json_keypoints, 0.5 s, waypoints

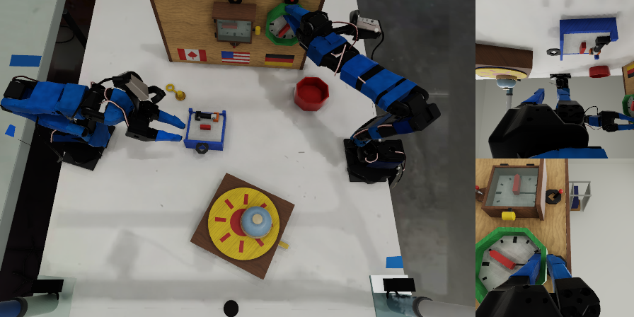R 226 -114 212, 76 65 -2, 1 2 100, 6. L -4 91 120, -5 -87 -49, 100 -6 1, 18. Camera -258 -45 623, 37 2 -93, 7 -100 0
{"right": {"points": [134.5, -192.2, 214.8, 225.6, -114.5, 199.3, 225.9, -114.1, 225.1]}, "left": {"points": [1.6, 195.5, 178.9, 14.9, 89.8, 120.4, -23.1, 92.1, 120.1]}}

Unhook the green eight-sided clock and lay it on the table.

{"right": {"points": [108.8, -199.1, 219.2, 195.1, -115.2, 214.1, 194.5, -115.7, 234.1]}, "left": {"points": [1.5, 195.6, 178.8, 14.9, 89.8, 120.5, -23.2, 92.1, 120.1]}}
